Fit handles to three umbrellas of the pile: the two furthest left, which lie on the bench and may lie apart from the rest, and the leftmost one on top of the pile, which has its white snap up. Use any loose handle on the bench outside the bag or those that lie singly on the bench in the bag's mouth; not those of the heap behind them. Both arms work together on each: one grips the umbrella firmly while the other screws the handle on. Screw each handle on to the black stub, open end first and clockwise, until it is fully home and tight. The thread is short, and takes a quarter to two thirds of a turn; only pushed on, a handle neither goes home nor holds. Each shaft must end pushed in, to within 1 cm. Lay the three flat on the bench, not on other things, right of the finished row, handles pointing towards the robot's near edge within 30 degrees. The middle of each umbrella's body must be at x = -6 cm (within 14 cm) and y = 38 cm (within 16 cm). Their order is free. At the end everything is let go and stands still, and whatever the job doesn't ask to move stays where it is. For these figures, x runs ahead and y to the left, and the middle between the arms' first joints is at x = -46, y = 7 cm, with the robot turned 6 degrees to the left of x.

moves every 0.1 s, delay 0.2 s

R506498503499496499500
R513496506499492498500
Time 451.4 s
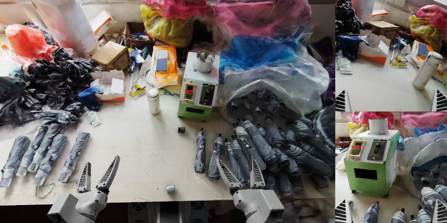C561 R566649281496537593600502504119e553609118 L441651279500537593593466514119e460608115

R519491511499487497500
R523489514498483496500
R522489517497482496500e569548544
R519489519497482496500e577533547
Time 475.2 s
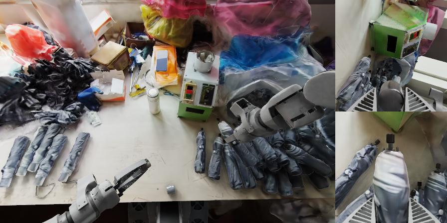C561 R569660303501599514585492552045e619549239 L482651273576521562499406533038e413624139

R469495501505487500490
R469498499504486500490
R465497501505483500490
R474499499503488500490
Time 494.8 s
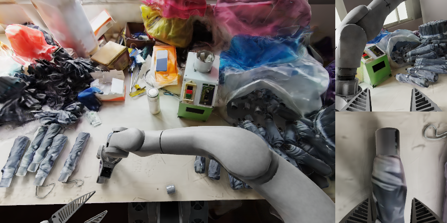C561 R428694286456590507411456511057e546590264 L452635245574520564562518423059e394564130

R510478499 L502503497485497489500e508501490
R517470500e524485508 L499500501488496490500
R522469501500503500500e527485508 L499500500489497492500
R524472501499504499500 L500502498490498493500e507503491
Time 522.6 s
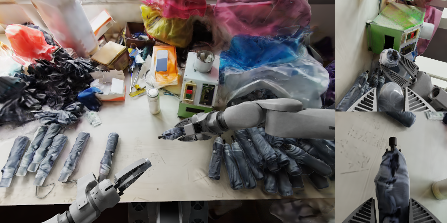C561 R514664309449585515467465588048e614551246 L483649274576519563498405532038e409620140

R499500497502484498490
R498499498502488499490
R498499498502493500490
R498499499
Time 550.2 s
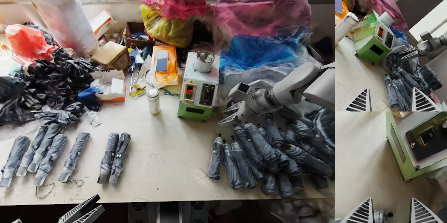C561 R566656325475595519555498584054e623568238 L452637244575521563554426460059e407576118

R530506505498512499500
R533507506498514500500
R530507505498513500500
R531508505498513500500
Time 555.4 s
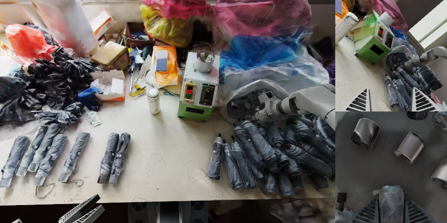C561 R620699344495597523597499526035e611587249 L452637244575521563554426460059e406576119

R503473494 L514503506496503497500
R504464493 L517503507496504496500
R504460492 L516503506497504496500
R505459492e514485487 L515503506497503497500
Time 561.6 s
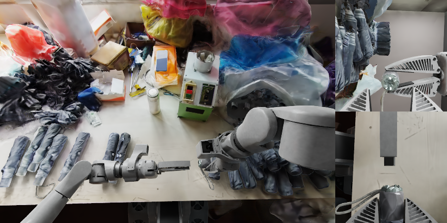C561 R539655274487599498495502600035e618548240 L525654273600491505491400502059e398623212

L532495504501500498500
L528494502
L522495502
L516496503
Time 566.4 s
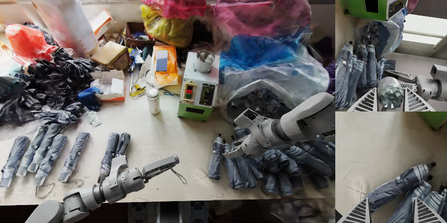C561 R566657289484599506579509561063e627554227 L506649276590505542498401516037e383604181

R504512508501519499500 L469509489490490503490
R503512507501520499500 L469509489490490503490
R501512506501519500500 L471508490491491502490e504489458
R500513505501519500500 L473507492493491502490e506493461
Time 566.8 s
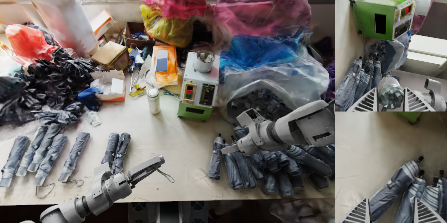C561 R567661292487599511593508537063e628553225 L492649275583514554501403524037e381593168

R499514503501520500500 L478503494494492501490
R498515502500520500500 L481502495494493501490
R497516500500520500500 L489502497496496500490
R498516499500518500500 L497503497
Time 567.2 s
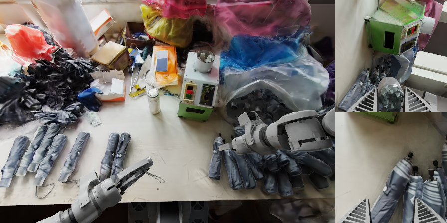C561 R567666294491598516599508510063e629555224 L483650273576520561501405531037e382590157

R498511498499511500500 L500502498
R498509497499509500500e498496504
R498509498500510500500e498495504
R499507500500510500500
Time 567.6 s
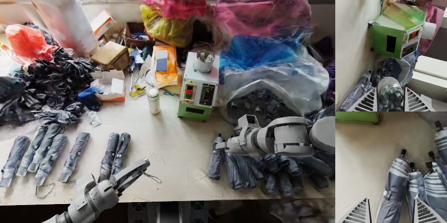C561 R566671294494598517599508491063e629557224 L482650273575521562500405532037e383589154

R499505500500508499500
R500505498499505499500
R498505498499505500500
R499506499500506500500
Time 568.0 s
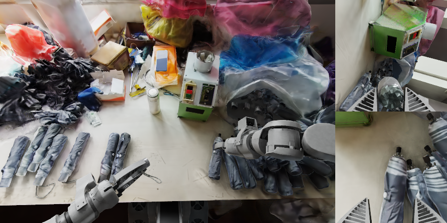C561 R566673294496598518598508480063e628556225 L482650273575521562500405533037e383589154

R499506498500506500500
R499504498499505500500
R499502498e498497504
hold
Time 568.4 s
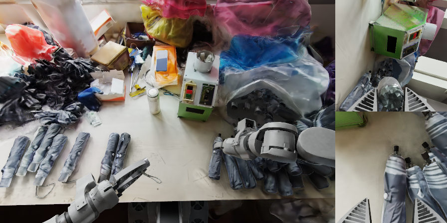C561 R565675294497598518596508472063e628556226 L482650273575521562500405533037e383589154

hold
hold
hold
hold
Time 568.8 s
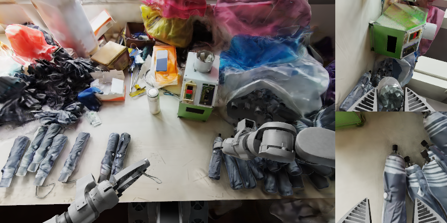C561 R565675294497598518596508472063e627556228 L482650273575521562500405533037e383589154

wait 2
R498511496501500497500
R496522492502500495500
R495532488501500494492
R495536488500500493492
R496529489500500494500
R498524493500500497500
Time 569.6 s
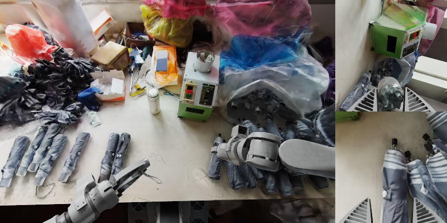C561 R564685292504598521596502471054e625558233 L482650273575521562500405533037e383589154

R500522499
R501521503e491503513
R501520504e491502513
R502516503
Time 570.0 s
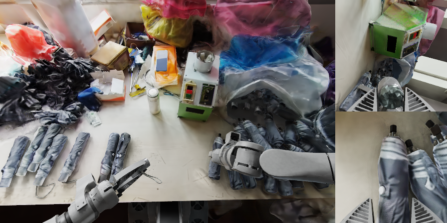C561 R563694291507598521596500471054e621561239 L482650273575521562500405533037e383589154

R501513501
R500507501500499500460
R500503500500499500460
R500501500500500500460
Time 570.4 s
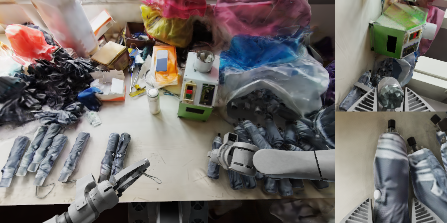C561 R564698292507598521596499471049e619561242 L482650273575521562500405533037e383589154

R500502499500500500460
R500502499500500500460
R502501499
R503501498
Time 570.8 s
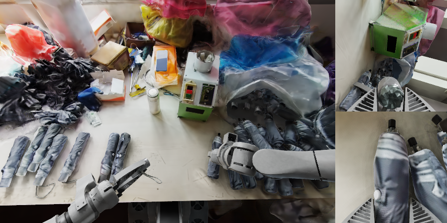C561 R564699292507598521596500471049e619562242 L482650273575521562500405533037e383589154

R503500498
R503499498
R498487499
R494475500
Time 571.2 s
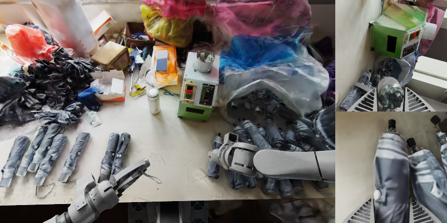C561 R564698292507597521596500470049e620561242 L482650273575521562500405533037e383589154

R488465507501494500490
R484461512503489500490
R486473513504484501490
R488487513505481501490
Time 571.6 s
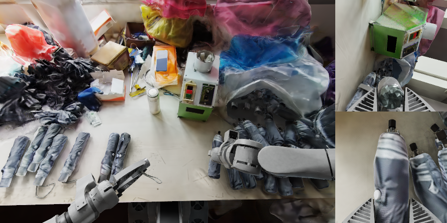C561 R561688292506597522597500477049e620556240 L482650273575521562500405533037e383589154

R491496510504481501490
R491496510504481501490
R491495510504481501490
R491495510504481501490
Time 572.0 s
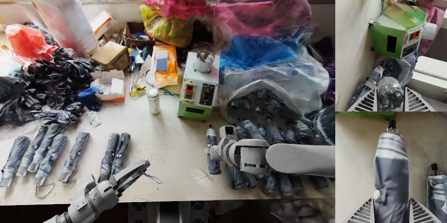C561 R555684297497596528600502504049e621552238 L482650273575521562500405533037e383589154

R492496510504481500490e507509492
R492496509504481500490e508513491
R491498505503481501490
R491498506503481501490
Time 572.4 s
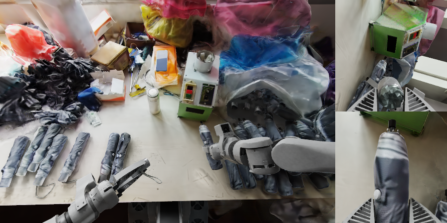C561 R551682301487594532595502531049e622552236 L482650273575521562499405533037e383589154

R492496508504481500490
R492496508505481500490e504509495
R492496507505482500490e505512495
R492498505503483500490
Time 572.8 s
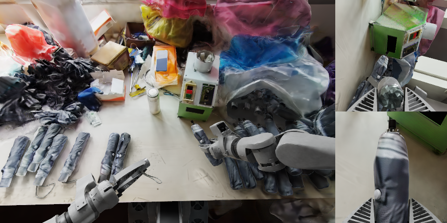C561 R546680304477592533582500557048e623553235 L482650273575521562499405533037e383589154

R491497505503482500490
R491496508505481500490e501505500
R491495508505481499490e502507499
R491496506504482500490
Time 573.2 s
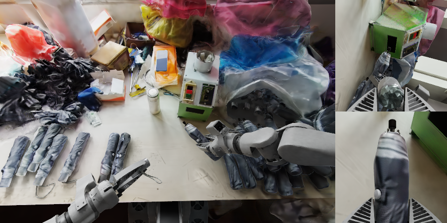C561 R542679306468590531565497576048e624555234 L482650273575521562499405533037e383589154

R491497505504482500490
R490496506505482500490
R490496506505482500490
R490496505505482500490
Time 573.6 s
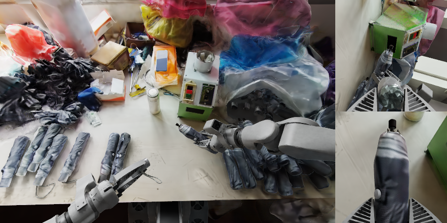C561 R537677308461588527543491590048e623556235 L482650273575521562499405533037e383589154

R489496505505481499490
R489496505505481499490e497506506
R488495505506481500490e498507505
R489496504505482500490
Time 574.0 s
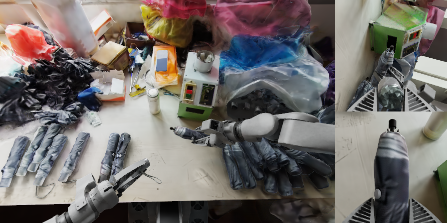C561 R533674310455586522516484597048e622555237 L482650273575521562499405533037e383589154

R488495504505482500490
R487493505506482500490
R487493504506481500490
R487493503506481499490
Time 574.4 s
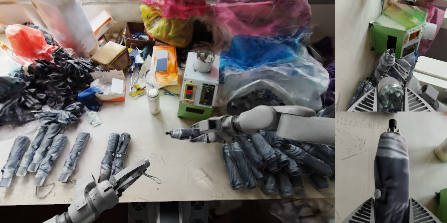C561 R528672311450585516492477597048e620556240 L482650273575521562499405533037e383589154

R487494503506481499490
R486493503506481500490e493509510
R487493502506482500490e493510510
R488496500506482499490
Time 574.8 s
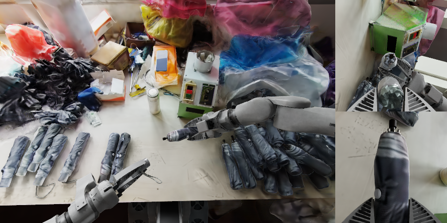C561 R523669312447584510466469588048e616557245 L482650273575521562499405533037e383589154

R490496501505485499490
R490496501504488500490
R495498500502494500490
R498500500
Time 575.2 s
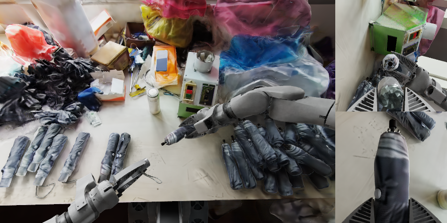C561 R519667312446584504448463577048e614559248 L482650273575521562499405533037e383589154

hold
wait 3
L507503510
L514507520500501500490
L517507531
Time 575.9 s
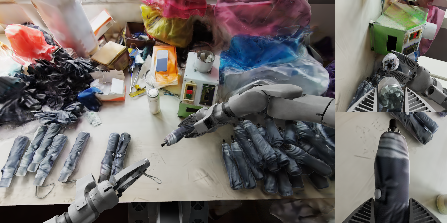C561 R519667312446584504447463576048e613559249 L483651273576521562499406534037e382590157

L516506533502502501490
L514504530502502501490
L509500525
L508498520
